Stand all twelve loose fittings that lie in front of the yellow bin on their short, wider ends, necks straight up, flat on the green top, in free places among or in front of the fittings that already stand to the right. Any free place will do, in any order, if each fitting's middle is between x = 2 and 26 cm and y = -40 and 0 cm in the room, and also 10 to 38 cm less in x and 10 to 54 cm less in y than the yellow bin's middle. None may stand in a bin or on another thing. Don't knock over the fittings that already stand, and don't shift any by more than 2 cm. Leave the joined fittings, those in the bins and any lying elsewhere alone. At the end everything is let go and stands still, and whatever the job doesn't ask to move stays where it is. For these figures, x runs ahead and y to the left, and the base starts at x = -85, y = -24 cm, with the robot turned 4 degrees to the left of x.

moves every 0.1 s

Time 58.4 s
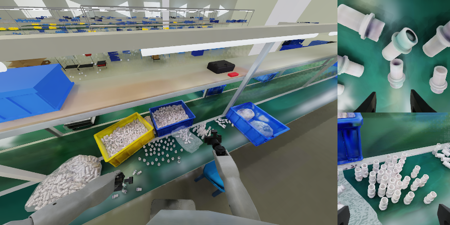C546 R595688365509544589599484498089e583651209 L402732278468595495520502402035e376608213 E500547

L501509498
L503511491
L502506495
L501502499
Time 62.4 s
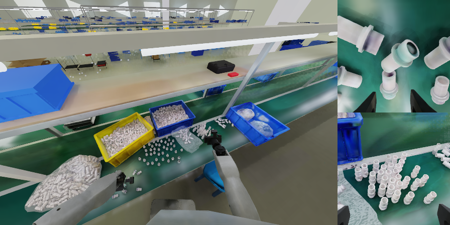C546 R595688365509544589599484498089e583651209 L403735278468595494521501402035e380614208 E500546

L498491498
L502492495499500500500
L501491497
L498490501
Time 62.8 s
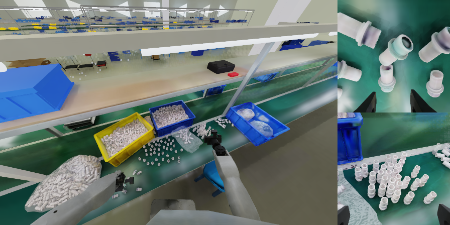C546 R595688365509544589599484498089e583651209 L404733276469595494521500402035e380613206 E500546

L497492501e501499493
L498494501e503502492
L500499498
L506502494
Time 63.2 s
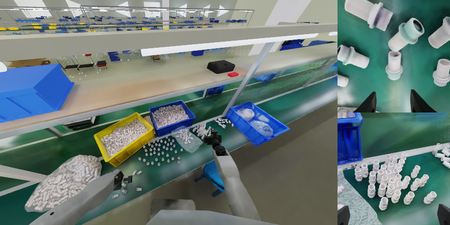C546 R595688365509544589599484498089e583651209 L401730277467594494521502402035e380612204 E500546

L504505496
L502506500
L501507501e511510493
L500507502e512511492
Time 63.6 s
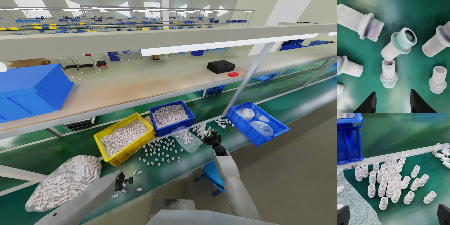C546 R595688365509544589599484498089e583651209 L402732277468594495521502402035e381614203 E500546

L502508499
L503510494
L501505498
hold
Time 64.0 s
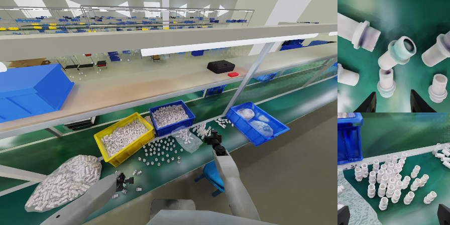C546 R595688365509544589599484498089e583651209 L403735276468595493522500402035e384617202 E500546

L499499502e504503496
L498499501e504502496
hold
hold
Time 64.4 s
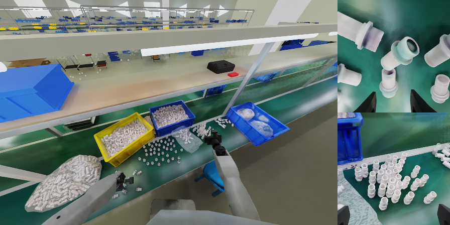C546 R595688365509544589599484498089e583651209 L403735276468595494521501402035e385618201 E500546

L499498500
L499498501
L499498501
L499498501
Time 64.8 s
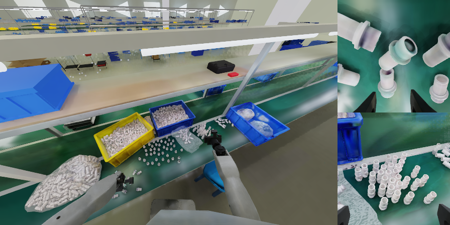C546 R595688365509544589599484498089e583651209 L403735276468595494521501402035e385618201 E500546

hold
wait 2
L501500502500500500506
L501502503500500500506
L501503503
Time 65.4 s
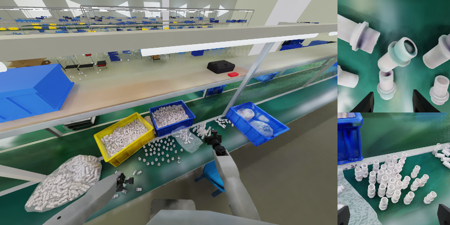C546 R595688365509544589599484498089e583651209 L403736276468594494521501402040e385619201 E500546

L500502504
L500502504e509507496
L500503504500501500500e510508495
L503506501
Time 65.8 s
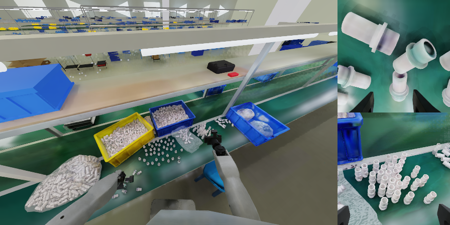C546 R595688365509544589599484498089e583651209 L402737279467594495520502402040e388621200 E500546

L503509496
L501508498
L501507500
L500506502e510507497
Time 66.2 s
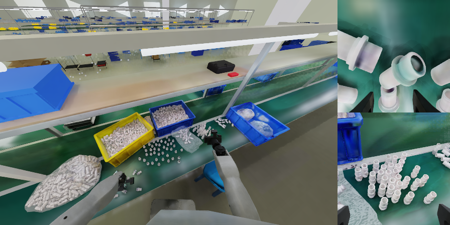C546 R595688365509544589599484498089e583651209 L402741277468594494520500402040e390623200 E500546

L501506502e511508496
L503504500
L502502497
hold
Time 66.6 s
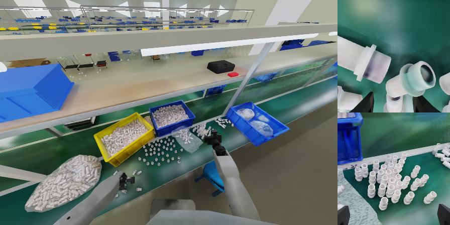C546 R595688365509544589599484498089e583651209 L402742278468594495520501402040e393625199 E500546

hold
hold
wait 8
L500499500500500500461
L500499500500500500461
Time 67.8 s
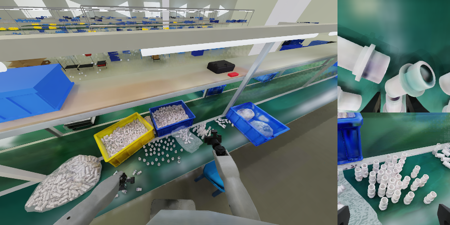C546 R595688365509544589599484498089e583651209 L402743278468594494520501402020e393625199 E500546

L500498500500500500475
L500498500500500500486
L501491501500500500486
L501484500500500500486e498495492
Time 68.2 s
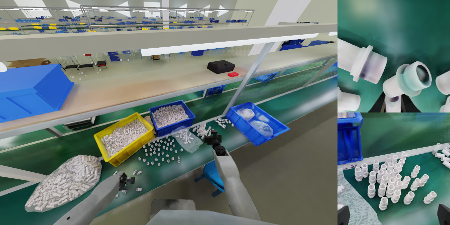C546 R595688365509544589599484498089e583651209 L403741278468595494520500402015e392625199 E500546

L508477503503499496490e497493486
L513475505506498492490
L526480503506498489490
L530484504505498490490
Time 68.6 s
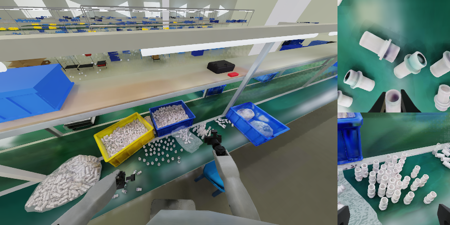C546 R595688365509544589599484498089e583651209 L409733281478598499524505403015e391623193 E500546

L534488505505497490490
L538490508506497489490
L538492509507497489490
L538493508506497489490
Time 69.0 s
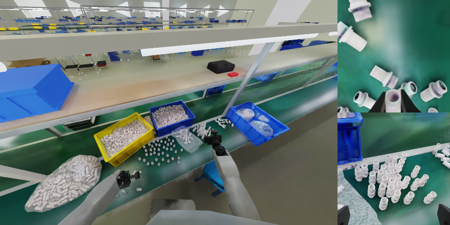C546 R595688365509544589599484498089e583651209 L422729284493600507529508405015e395625189 E500546

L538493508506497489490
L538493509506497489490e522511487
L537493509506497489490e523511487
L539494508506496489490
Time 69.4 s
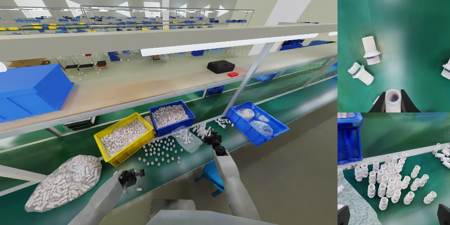C546 R595688365509544589599484498089e583651209 L436727288507599515535512407015e403629185 E500546

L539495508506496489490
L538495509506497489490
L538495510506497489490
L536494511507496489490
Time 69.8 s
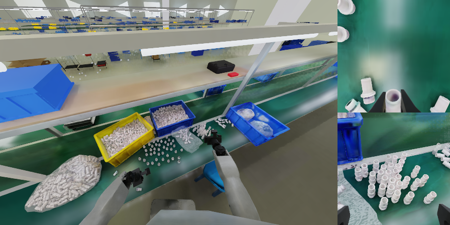C546 R595688365509544589599484498089e583651209 L450726292521595523540513409015e411634182 E500546

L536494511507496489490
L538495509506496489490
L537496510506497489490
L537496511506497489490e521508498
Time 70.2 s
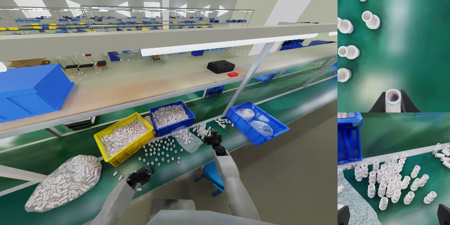C546 R595688365509544589599484498089e583651209 L465724296534588533546514413015e420637179 E500546

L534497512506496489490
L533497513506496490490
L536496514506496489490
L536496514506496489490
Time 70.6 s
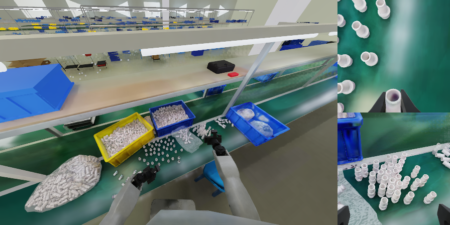C546 R595688365509544589599484498089e583651209 L478723300545579541553514416015e429641179 E500546

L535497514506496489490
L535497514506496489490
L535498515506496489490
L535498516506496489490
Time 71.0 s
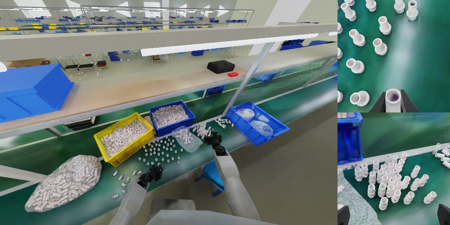C546 R595688365509544589599484498089e583651209 L491723305554568550559512420015e439644180 E500546

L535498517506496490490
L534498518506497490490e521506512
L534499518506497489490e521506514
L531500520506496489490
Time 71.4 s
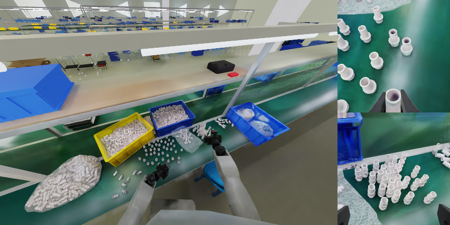C546 R595688365509544589599484498089e583651209 L505724311561555557563509423015e448647184 E500546

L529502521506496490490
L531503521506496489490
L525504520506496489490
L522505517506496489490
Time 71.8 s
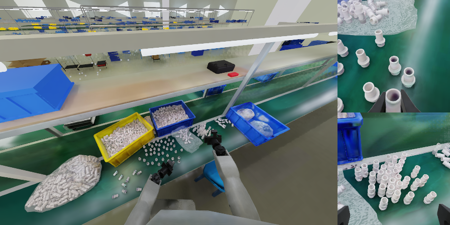C546 R595688365509544589599484498089e583651209 L515726318565539565569506427015e457650191 E500546

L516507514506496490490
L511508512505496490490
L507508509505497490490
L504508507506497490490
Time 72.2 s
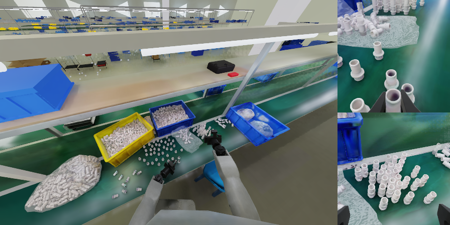C546 R595688365509544589599484498089e583651209 L519729322567524570572501431015e463651197 E500546

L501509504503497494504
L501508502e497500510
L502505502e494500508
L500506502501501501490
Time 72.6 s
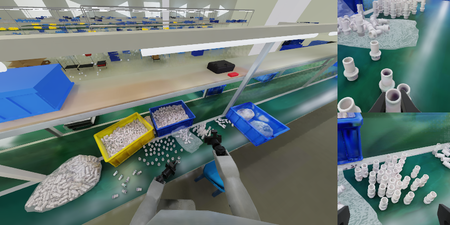C546 R595688365509544589599484498089e583651209 L522732322567520571573499432015e464651201 E500546

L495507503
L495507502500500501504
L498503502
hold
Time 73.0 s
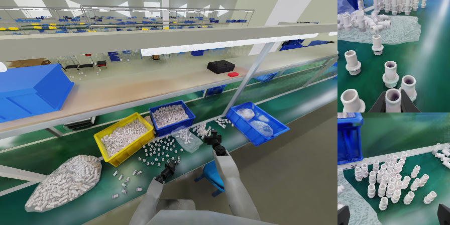C546 R595688365509544589599484498089e583651209 L520735322567520571573499432015e464652203 E500546

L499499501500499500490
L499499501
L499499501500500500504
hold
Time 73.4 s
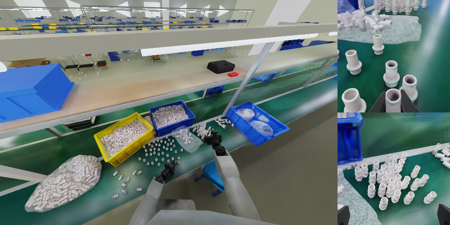C546 R595688365509544589599484498089e583651209 L520735322567520572573500432015e464652203 E500546

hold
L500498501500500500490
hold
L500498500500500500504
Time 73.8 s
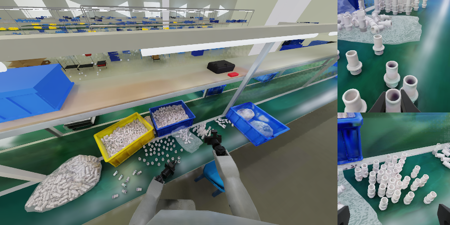C546 R595688365509544589599484498089e583651209 L520735322567520572573500432015e464652204 E500546

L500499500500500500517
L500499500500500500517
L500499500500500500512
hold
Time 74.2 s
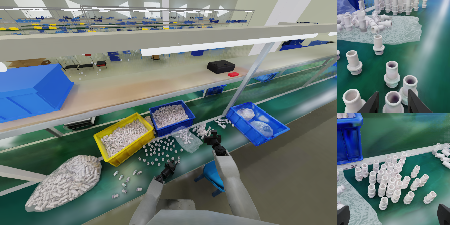C546 R595688365509544589599484498089e583651209 L520735322567520572573500432030e464652203 E500546

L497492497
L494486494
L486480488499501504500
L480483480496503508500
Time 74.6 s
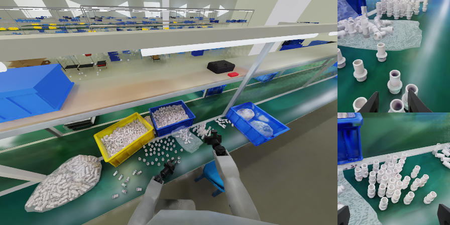C546 R595688365509544589599484498089e583651209 L517728321567523571573501431030e460651198 E500546

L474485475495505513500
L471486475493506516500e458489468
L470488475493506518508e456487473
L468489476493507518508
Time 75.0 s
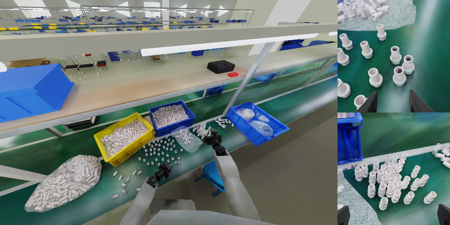C546 R595688365509544589599484498089e583651209 L506724312564544563566509426034e446647186 E500546

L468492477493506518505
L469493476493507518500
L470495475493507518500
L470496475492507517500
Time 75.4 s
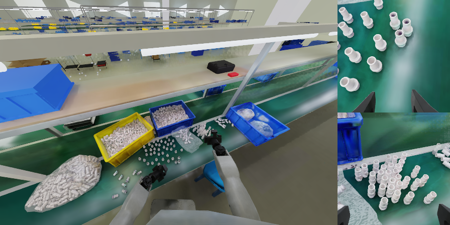C546 R595688365509544589599484498089e583651209 L494722304555565552557516419037e433643181 E500546

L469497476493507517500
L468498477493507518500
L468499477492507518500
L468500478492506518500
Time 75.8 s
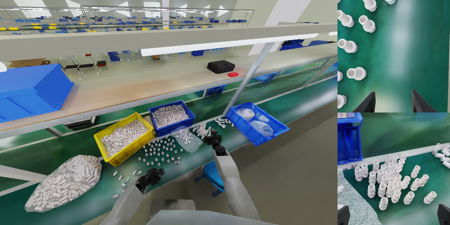C546 R595688365509544589599484498089e583651209 L482722295541582539545519413037e420638180 E500546

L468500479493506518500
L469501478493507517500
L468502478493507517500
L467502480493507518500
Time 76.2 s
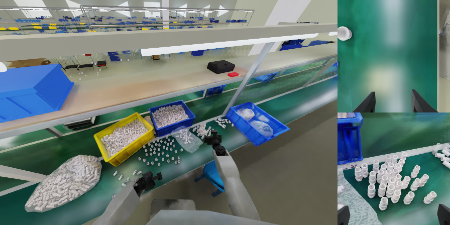C546 R595688365509544589599484498089e583651209 L470724285523594526532518407037e410633183 E500546

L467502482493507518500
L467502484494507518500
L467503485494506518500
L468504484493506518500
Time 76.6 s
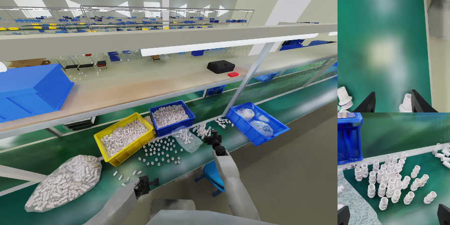C546 R595688365509544589599484498089e583651209 L459727277500599515519515403037e401629188 E500546

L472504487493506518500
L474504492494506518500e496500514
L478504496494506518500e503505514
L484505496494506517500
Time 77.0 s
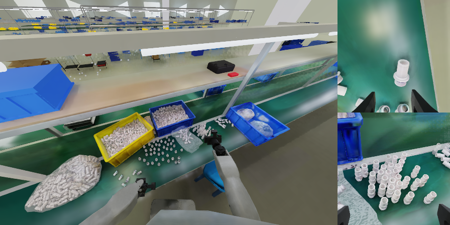C546 R595688365509544589599484498089e583651209 L448729272475597506507508401037e398629195 E500546

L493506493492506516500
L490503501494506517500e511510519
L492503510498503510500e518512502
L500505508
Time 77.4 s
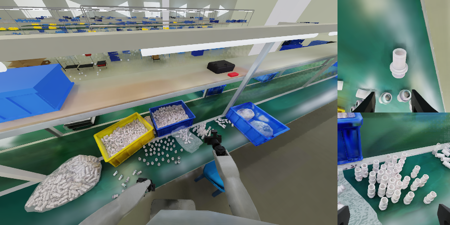C546 R595688365509544589599484498089e583651209 L444731273458591502500502400037e402632200 E500546

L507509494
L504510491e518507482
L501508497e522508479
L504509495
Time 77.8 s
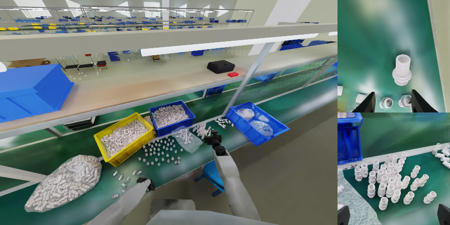C546 R595688365509544589599484498089e583651209 L444734273458591501501502400037e407635195 E500546

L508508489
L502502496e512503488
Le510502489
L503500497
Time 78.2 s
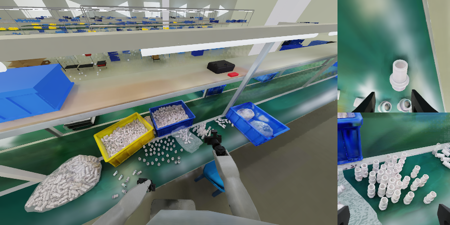C546 R595688365509544589599484498089e583651209 L445735272459591501500502400037e411637193 E500546

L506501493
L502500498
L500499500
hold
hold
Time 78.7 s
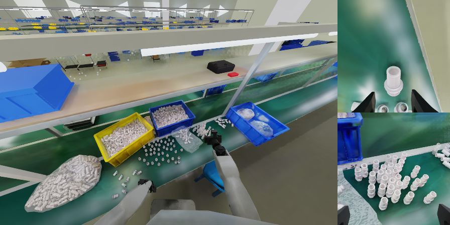C546 R595688365509544589599484498089e583651209 L446736271459591501500501400037e411637192 E500546

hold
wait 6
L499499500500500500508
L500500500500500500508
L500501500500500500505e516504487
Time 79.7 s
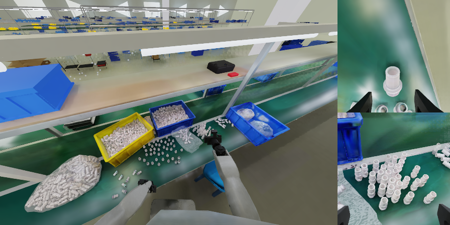C546 R595688365509544589599484498089e583651209 L445736271459591501500501400043e412637192 E500546

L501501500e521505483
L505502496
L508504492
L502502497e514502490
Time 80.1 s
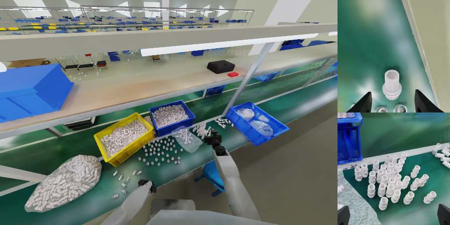C546 R595688365509544589599484498089e583651209 L446737271459591501500501400044e418639188 E500546

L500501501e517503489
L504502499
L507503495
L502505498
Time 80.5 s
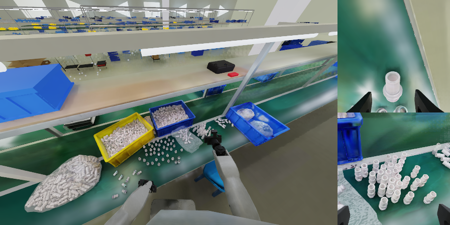C546 R595688365509544589599484498089e583651209 L446738271459591500500500400044e422640185 E500546

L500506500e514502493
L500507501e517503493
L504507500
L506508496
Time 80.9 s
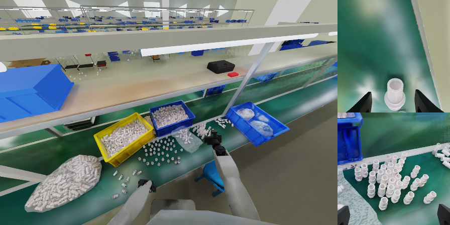C546 R595688365509544589599484498089e583651209 L445740271459591500501501400044e426642184 E500546

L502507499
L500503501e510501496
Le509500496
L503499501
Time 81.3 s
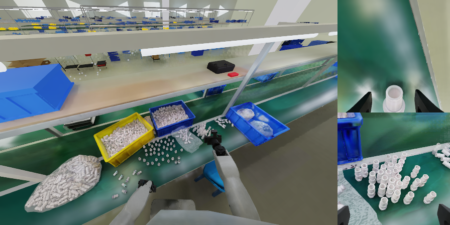C546 R595688365509544589599484498089e583651209 L445742271459591500501500400044e429642183 E500546

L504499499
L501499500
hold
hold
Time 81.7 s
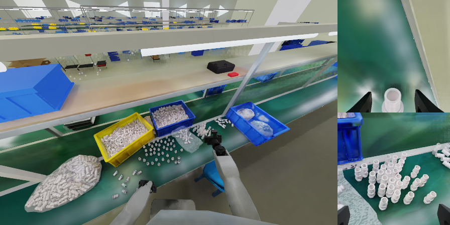C546 R595688365509544589599484498089e583651209 L446742271459591500500500400044e429642183 E500546

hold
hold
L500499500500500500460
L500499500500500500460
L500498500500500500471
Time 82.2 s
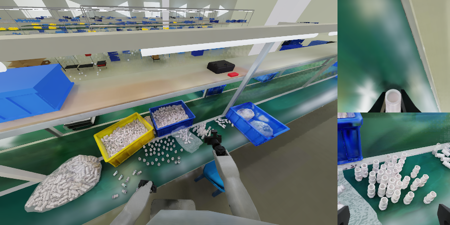C546 R595688365509544589599484498089e583651209 L446742271459591500500500400015e429642183 E500546

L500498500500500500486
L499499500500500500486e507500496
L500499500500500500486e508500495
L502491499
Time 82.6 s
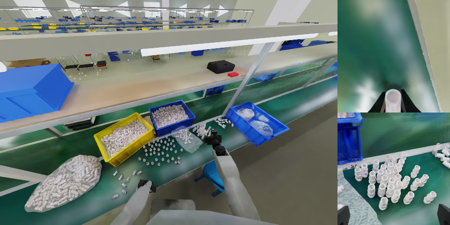C546 R595688365509544589599484498089e583651209 L446742271459591500501500400015e430642181 E500546

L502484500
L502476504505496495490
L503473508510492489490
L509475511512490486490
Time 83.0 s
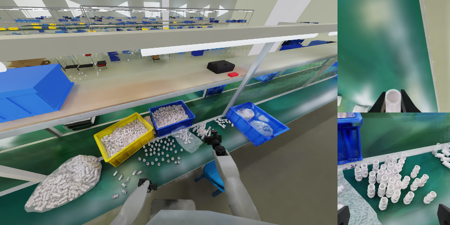C546 R595688365509544589599484498089e583651209 L448734274469595506508509401015e430641177 E500546

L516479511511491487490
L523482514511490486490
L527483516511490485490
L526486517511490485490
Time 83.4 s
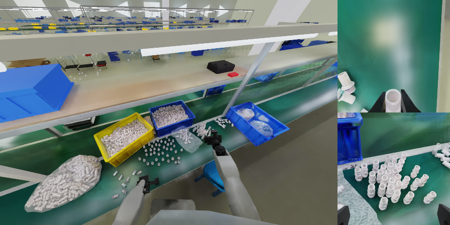C546 R595688365509544589599484498089e583651209 L457727280487597518524521405015e437640170 E500546

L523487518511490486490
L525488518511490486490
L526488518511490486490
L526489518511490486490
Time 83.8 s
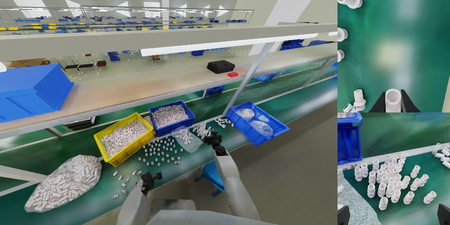C546 R595688365509544589599484498089e583651209 L467723288502594533542529414015e449640167 E500546

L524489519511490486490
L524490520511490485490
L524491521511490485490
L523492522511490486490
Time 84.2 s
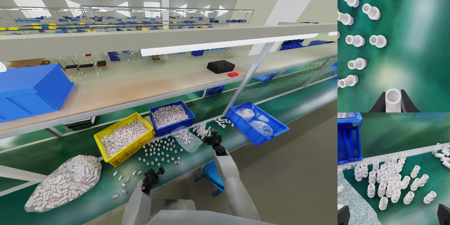C546 R595688365509544589599484498089e583651209 L476719296515586549559532426015e462641166 E500546

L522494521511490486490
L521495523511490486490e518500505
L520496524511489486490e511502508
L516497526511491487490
